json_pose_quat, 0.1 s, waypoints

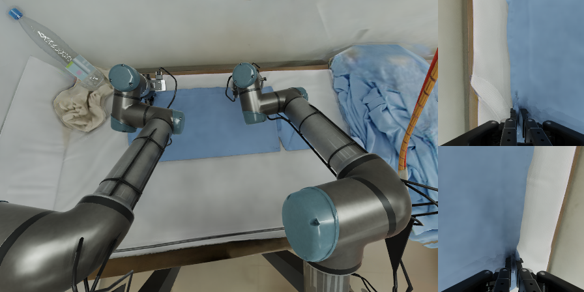R 850 -205 39, 37 -43 -82, 91 -2 42, 9. L 855 277 41, 41 0 -91, -91 2 -41, 9. Camera 367 65 782, 28 -8 -96, -10 -99 5
{"right": {"position": [0.850, -0.205, 0.039], "rotation": [0.297, 0.714, 0.634, -0.004], "gripper": 0.009}, "left": {"position": [0.855, 0.277, 0.041], "rotation": [0.151, -0.684, 0.698, -0.148], "gripper": 0.009}}

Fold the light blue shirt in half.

{"right": {"position": [0.851, -0.205, 0.038], "rotation": [0.294, 0.714, 0.636, -0.004], "gripper": 0.000}, "left": {"position": [0.855, 0.276, 0.040], "rotation": [0.151, -0.684, 0.698, -0.149], "gripper": 0.000}}
